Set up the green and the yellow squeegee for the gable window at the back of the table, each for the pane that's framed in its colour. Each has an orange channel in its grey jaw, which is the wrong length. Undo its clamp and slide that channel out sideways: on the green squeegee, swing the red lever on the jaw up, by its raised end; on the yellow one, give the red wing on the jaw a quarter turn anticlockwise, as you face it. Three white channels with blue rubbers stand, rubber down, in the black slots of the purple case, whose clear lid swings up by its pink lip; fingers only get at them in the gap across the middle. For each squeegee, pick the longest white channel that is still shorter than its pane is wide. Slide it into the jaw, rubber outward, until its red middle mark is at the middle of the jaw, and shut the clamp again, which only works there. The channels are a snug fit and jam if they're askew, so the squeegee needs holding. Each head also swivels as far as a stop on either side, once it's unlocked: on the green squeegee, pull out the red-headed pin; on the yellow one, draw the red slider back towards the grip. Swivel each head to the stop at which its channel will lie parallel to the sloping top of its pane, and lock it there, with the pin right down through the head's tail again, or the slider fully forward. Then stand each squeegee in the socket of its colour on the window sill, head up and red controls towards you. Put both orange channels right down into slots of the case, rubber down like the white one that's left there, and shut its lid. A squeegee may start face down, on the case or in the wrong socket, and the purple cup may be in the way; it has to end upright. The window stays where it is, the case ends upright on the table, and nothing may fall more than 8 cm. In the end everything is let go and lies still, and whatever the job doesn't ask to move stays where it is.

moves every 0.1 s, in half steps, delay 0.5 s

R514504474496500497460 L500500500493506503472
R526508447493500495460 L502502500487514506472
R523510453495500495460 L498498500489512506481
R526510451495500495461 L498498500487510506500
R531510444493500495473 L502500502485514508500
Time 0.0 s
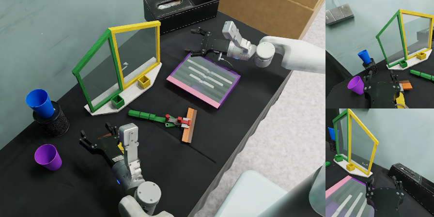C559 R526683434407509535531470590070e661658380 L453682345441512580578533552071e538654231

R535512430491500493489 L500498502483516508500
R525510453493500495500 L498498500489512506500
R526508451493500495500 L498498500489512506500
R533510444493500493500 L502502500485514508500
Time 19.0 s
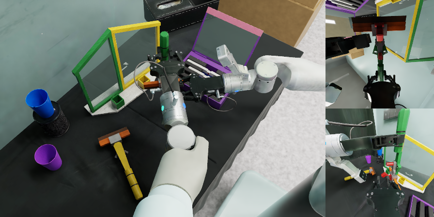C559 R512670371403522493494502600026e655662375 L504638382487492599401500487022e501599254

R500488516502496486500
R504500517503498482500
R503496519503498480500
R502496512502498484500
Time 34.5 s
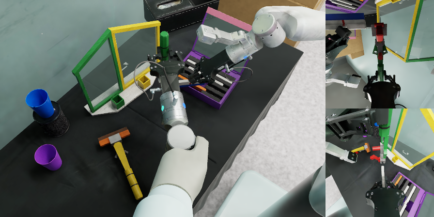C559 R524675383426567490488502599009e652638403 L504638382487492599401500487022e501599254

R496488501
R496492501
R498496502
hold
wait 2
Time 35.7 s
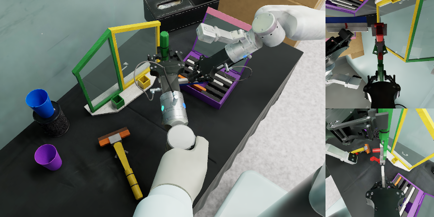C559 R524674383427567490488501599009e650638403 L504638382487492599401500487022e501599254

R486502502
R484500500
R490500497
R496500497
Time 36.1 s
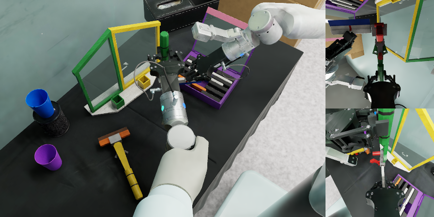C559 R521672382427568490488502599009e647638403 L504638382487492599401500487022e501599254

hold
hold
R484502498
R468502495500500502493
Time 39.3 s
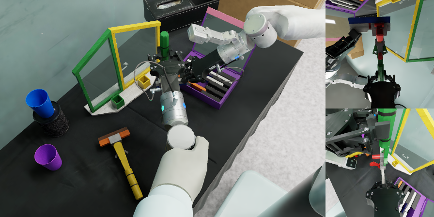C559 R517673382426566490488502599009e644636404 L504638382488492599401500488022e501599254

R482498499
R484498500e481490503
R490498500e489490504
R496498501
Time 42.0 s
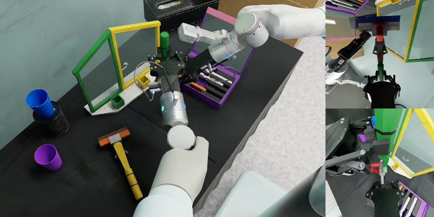C559 R512672382425566491489501599019e639635404 L504639382488492599401500488022e501599254

R510480500
R508474499502500502480
R505476497501500504480
R501490482501502508490
R498502471500504512500
R494516448499504522500
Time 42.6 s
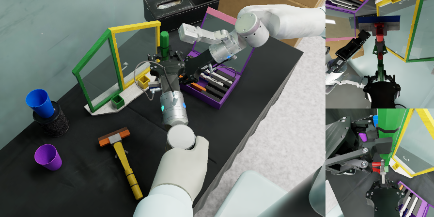C559 R513671381426567490488502599020e640635404 L504638382488492599401500487022e501599254

R490524434498504530500
R494532434495502532500
R494530446497504532500
R492526462498506530500
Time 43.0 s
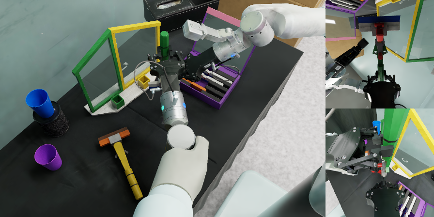C559 R513668379422562492490500599000e642637403 L504638382487492599401500487022e501599254

R491528466498506528500
R481522481499504518500
R474522488499502508500
R478504501
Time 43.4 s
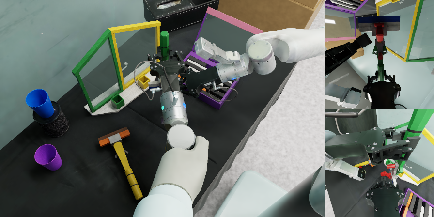C559 R510671368409540495494498600000e645644398 L504638382487492599401500487022e501599254

R488498502
R492482513
R493474521
R494468527
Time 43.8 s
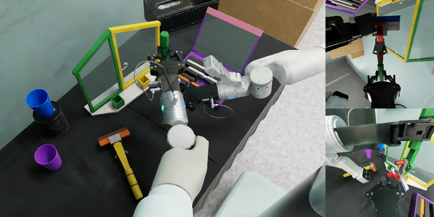C559 R506675364404527497497498600000e646649394 L504638382487492599401500487022e501599254

R494468527
R496470528
R496474528
R497482518
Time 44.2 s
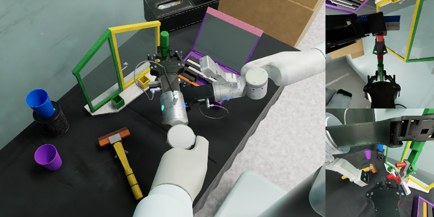C559 R504674365404527497497499600000e644650393 L504638382487492599401500487022e501599254

R499490510
R520488499504498501500
R541484494506498499500
R537488495520492499524
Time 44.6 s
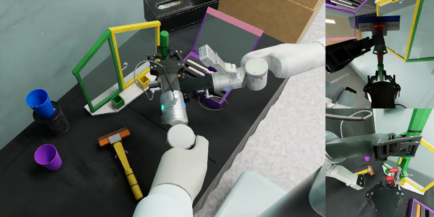C559 R504669370404527497497499600000e644648395 L504638382487491599401500487022e501599254

R523492495532488501524
R510492501536486501519
R504492501536484499500
R503492505538486500500
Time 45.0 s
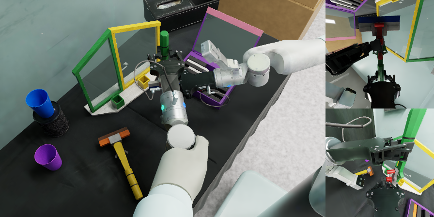C559 R507667370404527497496496600000e646646397 L504638382487491599401500487022e501599254

R504490503538486502500
R504490503538486502500
R501490504536486501500
R501490504536486501500
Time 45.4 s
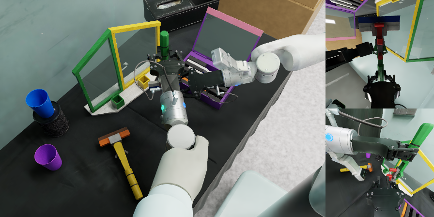C559 R510666369404528494486472595024e649641401 L504638382487491599401500487022e501599254

R501488506538486502500
R501488508538486502500
R501486508538486502500
R500484510536488501500
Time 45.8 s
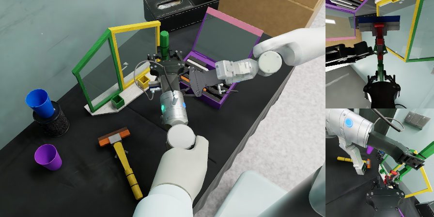C559 R511665369405529491477448582024e649636404 L504638382487492599401500487022e501599254

R499482510536488501500
R498482512538486502500
R498480512538486502500
R496478514538486504500
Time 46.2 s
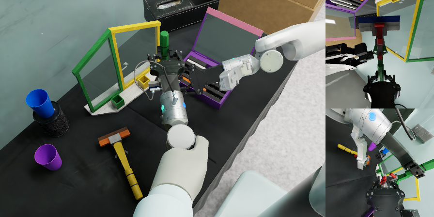C559 R512663370405531490470428562024e648631407 L504638382487492599401500487022e501599254

R496476514536486503500
R496478516536486501500
R495476518538486504500
R496478516532488503500
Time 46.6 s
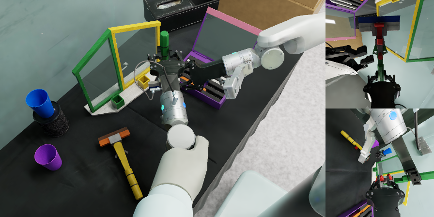C559 R512661372406533489465414537024e647625410 L504638382487492599401500487022e501599254

R498484514528492502500
R497488510516496502500
R499494504
hold
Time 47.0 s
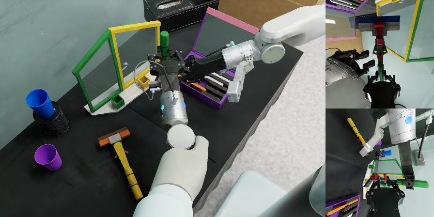C559 R511657374407534488464407509024e646620412 L504638382487492599401500487022e501599254

hold
hold
hold
hold
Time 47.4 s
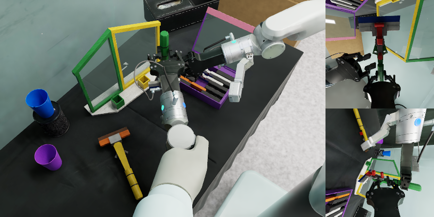C559 R511655375407535489465406497024e645617412 L504638382487492599401500487022e501599254

hold
R486508498
R474516496498500500500
R481512495
R483510493
R479510495
R479510493
R486506496
R493504495500500500476
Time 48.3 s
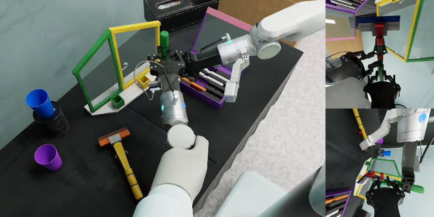C559 R508657376407535489465406497024e642618412 L504638382487492599401500487022e501599254

R496502497500500502476
R498502498500500502487
R500502498500500500490
R500500498500500500490
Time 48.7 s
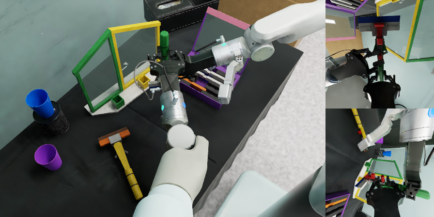C559 R504658375407535489465406497024e639619411 L504638382487492599401500487022e501599254

R500500498500500500490
R501500494
R500500488
R500500486
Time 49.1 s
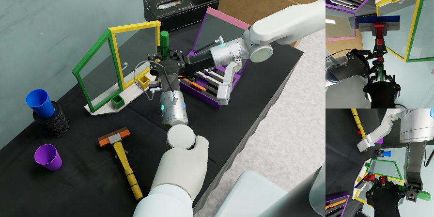C559 R504658375407535489465406498011e639620411 L504638382487492599401500487022e501599254

R503500482
R503500482
R502500486
R501500492
R501500496
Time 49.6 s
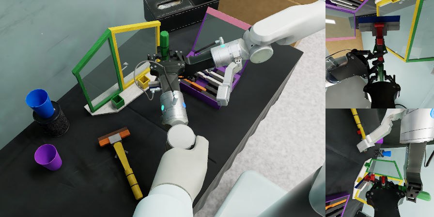C559 R504658374407535489465406498011e638620411 L504638382487492599401500487022e501599254

hold
hold
hold
R490504499502500500490
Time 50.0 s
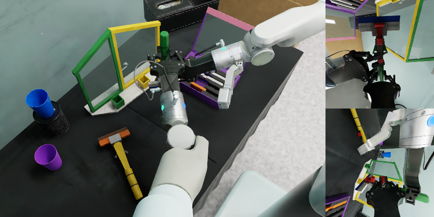C559 R504658372407535489465406498011e638620411 L504638382487492599401500487022e501599254

R482506499506498501490
R478510501506498501490
R478510501506498501490
R486508502
R499502504
R507498507 L506498501
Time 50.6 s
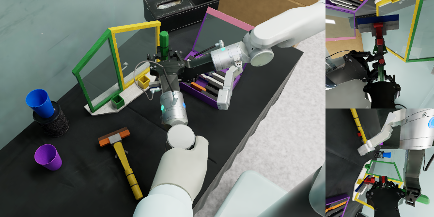C559 R502659371407534489466406496011e636620411 L504638382487492599401500487022e501599254

R504498513 L506498501
R501498518
R499498518
R497500522
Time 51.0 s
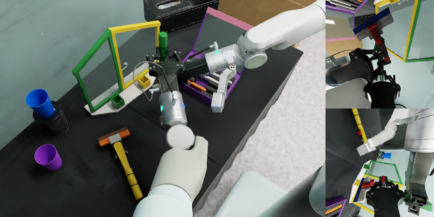C559 R500660371407534489466406493011e634621410 L503638382487492599401500487022e501599254

R497500522
R497500522
R499500518
R500500512
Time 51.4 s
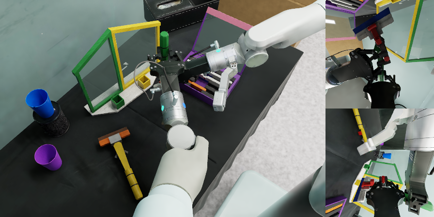C559 R501659372407534488466406493011e635620411 L504638382487492599401500487022e501599254

R499500510
R499500510
R499500510
R499500508
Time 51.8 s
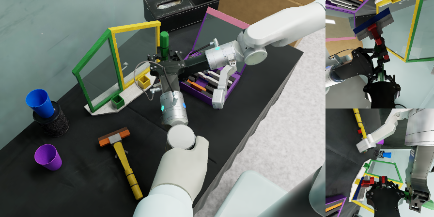C559 R500659374407534488466406493011e635620411 L504638382487492599401500487022e501599254

R499500508
R501500506
hold
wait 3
R500500498500500500514
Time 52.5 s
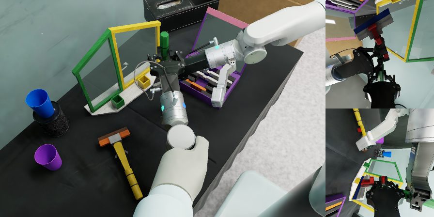C559 R500659375407534489466406493011e635620411 L504638382487492599401500487022e501599254

R500500500500500500512
R500500498500500500509
L496502499
R499500496 L496502499
R499500496 L496502499
R501498496 L496502499
R518492499
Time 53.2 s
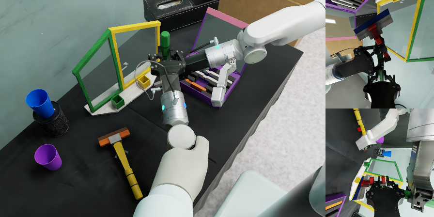C559 R500659376407534489466406493022e636620411 L504638382488491599401500488022e501599254

R534486501
R547484511
R551482514498502500500
R549490526486510498500
R545498535474516496500
R542510541468520495500
R538514544468520497500
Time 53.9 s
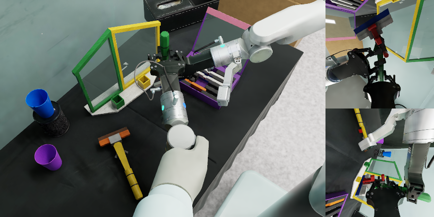C559 R506657375407534489466406493022e641618412 L504638382488491599401500488022e501599254

R534514542468520497500
R531512537466520495500
R527510532466520497500
R526508532466520497500
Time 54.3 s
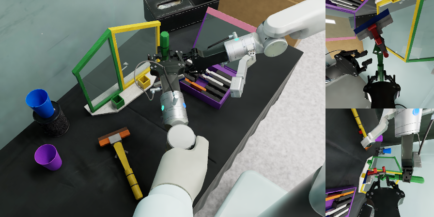C559 R515657381407535492464407511022e651617412 L504638382488492599401500488022e501599254

R524510530466520495500 L496504499505500491490
R522508530468520497500 L490510499511500481490
R520508527468520497500 L488518500514500472490
R520508525466520495500 L488522500516502464490
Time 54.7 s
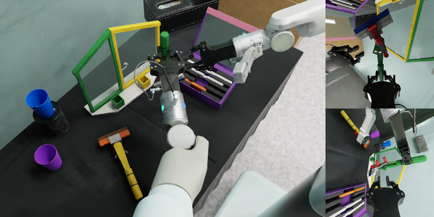C559 R521659389407536496465415539022e658617411 L504638382488492599401500488022e501599254

R518506525466520497500 L488522500516502464490
R518506525468520497500 L486524500518500464490
R517506523466518497500 L486522500518500464490e515568492
R517504523466518497500 L486524498518500464490e520570489
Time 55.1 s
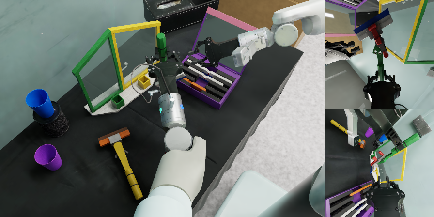C559 R526661394408539500470429563022e663618410 L502639382486487598402513488022e502603254

R517506525468520495500 L482524497518498462490
R516508527468520495500 L484526498516500462490
R517506525468520497500 L488524500516502462490
R516506527468520497500 L484522498518500464490
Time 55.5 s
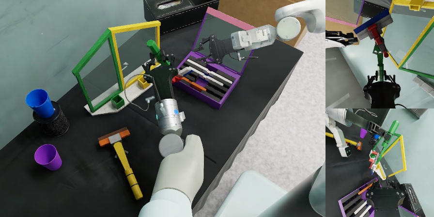C559 R529663398409542502478449583022e666617409 L499643382483479596408540493022e504613254

R517506525468520495500 L486522500518500464490
R516506527468520495500 L488524500516500464490
R515506524472518496500 L486522500518500462490
R513506524476516496500 L486522500518500462490
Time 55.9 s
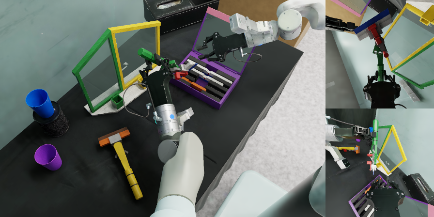C559 R532664402411546503489471595022e669617409 L495647382476473593423563499022e508625253

R508502515488508498500 L486524498518500464490
R504500511 L488522498518500464490
R501502504e505508497 L486522500516500462490
R501502504e503508496 L488522500518500462490
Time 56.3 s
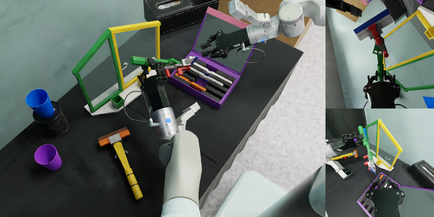C559 R535665406413549504501495600022e671616408 L491651381469469590442581508022e512634254

L486520500518500464490
L488522500518500464490
L486520498518500464490
L486522500518500464490
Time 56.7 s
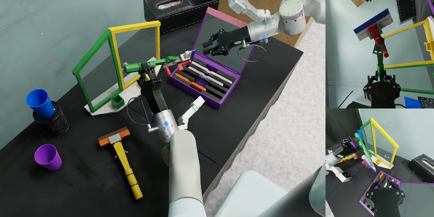C559 R536665408413550504505500600022e672616408 L487656381460468586465592519022e517641255

L486520500518500464490
L486520500518500462490
L486520500518502462490
L488520500518502464490
